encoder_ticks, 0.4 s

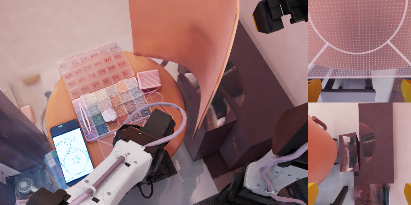R joints -41 91 109 -88 -17 -35, 274 -353 301, 45 1 -89, -3 -100 -3, 94. L joints -50 86 42 -46 0 -50, 143 12 18, 2 0 -100, 1 -100 0, 90. Camera -24 55 785, 41 -17 -90, -39 -92 0
1584,3080,3288,1051,1852,1645,94,1478,3021,2523,1525,2045,1475,90

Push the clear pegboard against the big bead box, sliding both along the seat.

1584,3080,3288,1051,1852,1645,94,1494,3032,2517,1532,2056,1485,90
